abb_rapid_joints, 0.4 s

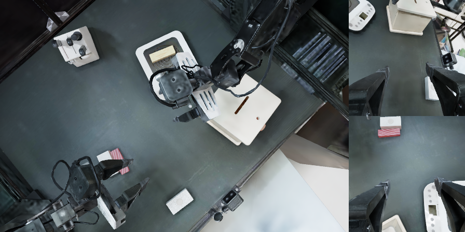R joints 13 -8 33 -43 33 63, -23 -48 166, 23 65 -72, 95 -32 2, 63. L joints -13 -22 62 -4 -12 -20, -79 116 153, -19 -86 -47, -93 1 37, 56. Camera -103 15 717, 10 -9 -99, -70 -71 0
T_ROB_R: MoveAbsJ [13.5,-8.4,33.0,-43.3,33.4,62.9], vmax, fine, tool0;
T_ROB_R: g_MoveTo 62.6;
T_ROB_L: MoveAbsJ [-13.1,-21.8,62.0,-4.3,-12.2,-20.3], vmax, fine, tool0;
T_ROB_L: g_MoveTo 56.4;

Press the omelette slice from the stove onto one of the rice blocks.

T_ROB_R: MoveAbsJ [4.1,-17.7,40.5,-27.2,33.3,42.8], vmax, fine, tool0;
T_ROB_L: MoveAbsJ [-12.4,-24.0,59.0,-4.2,-1.7,-27.8], vmax, fine, tool0;
T_ROB_L: g_MoveTo 56.0;
